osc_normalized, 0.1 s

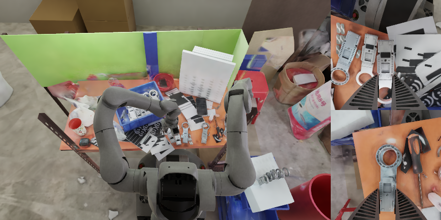R 529 -393 39, 1 1 -100, 8 100 1, 35. L 435 33 54, 13 6 -99, -37 93 0, 31. Camera -171 36 1246, 54 2 -84, 3 -100 0

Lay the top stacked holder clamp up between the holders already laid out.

[0.001, 0.004, 0.082, 0.000, 0.000, 0.000, 1.00, 0.000, 0.000, 0.000, 0.000, 0.000, 0.000, 1.00]
